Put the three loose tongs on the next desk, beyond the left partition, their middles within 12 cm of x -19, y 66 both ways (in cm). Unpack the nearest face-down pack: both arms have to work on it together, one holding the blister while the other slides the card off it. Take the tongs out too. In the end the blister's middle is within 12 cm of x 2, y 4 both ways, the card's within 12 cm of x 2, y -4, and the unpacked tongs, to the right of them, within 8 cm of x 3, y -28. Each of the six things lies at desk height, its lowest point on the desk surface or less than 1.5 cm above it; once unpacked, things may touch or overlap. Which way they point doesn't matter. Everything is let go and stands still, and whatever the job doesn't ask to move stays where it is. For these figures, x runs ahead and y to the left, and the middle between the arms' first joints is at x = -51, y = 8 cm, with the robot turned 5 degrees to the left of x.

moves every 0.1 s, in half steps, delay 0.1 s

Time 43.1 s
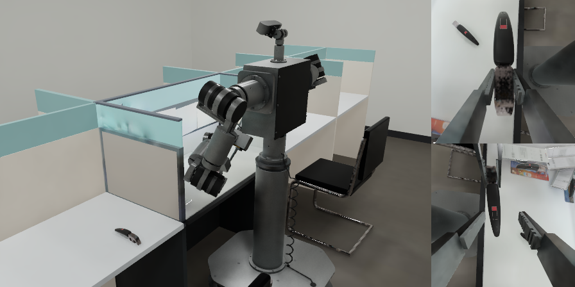C520 R511688701453583469421476557043e570622783 L503701684520580557587512452020e479654578

L512540415493474470490e553500402
L510540401492470469490e558490393
L508540388489468471490e564476387
L504538376488466474490e562462385
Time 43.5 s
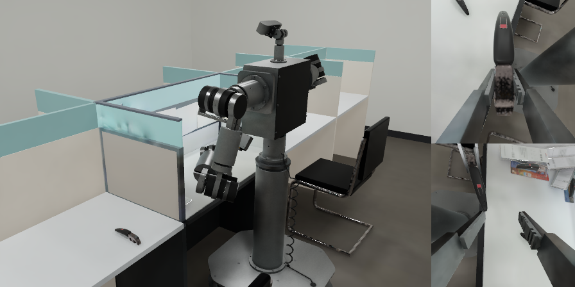C520 R511688701453583469421476557043e570622783 L505709665525577558595489472020e490653557

L500534364486464478490e561446384
L498528355484466482490e558430389
L495520350484470485490e551418396
L491512348483472487490e541406406
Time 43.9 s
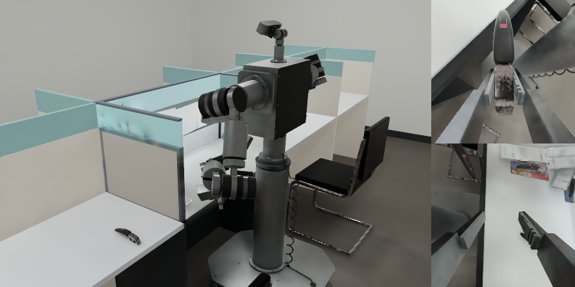C520 R511688701453583469421476557043e570622783 L504716635523579556596472500020e503641533

L490502351482474493490e532398415
L488492358482478496490e521394427
L488486368483482497490e511396440
L484478383486486498490e500400453
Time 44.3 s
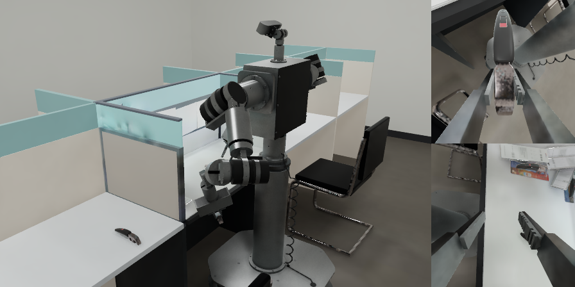C520 R511688701453583469421476557043e570622783 L501716604517585550593469522020e509620515

L483474399487490499490e494408465
L485474415488492501490e491420474
L488476432491496501490e487432482
L488480449493498500490e485446489
